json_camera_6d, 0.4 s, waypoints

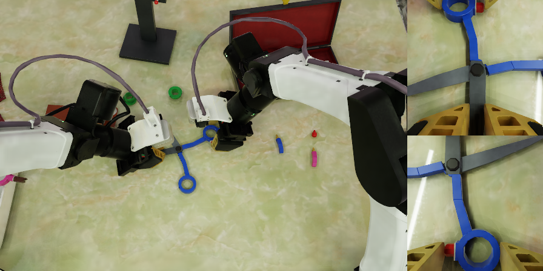R 21 -5 765, -51 46 73, -21 -89 41, 46. L -93 34 744, 66 17 74, 23 88 -41, 12. Camera 707, 4 -42 -91
{"right": {"position": [0.021, -0.005, 0.765], "rotation": [-0.832, -0.059, -0.552, -0.210, -0.887, 0.411], "gripper": 0.046}, "left": {"position": [-0.093, 0.034, 0.744], "rotation": [0.719, -0.441, -0.537, 0.232, 0.881, -0.413], "gripper": 0.012}}

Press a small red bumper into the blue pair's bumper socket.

{"right": {"position": [0.021, -0.005, 0.766], "rotation": [-0.833, -0.057, -0.551, -0.212, -0.886, 0.412], "gripper": 0.061}, "left": {"position": [-0.093, 0.034, 0.744], "rotation": [0.719, -0.441, -0.537, 0.232, 0.881, -0.413], "gripper": 0.032}}
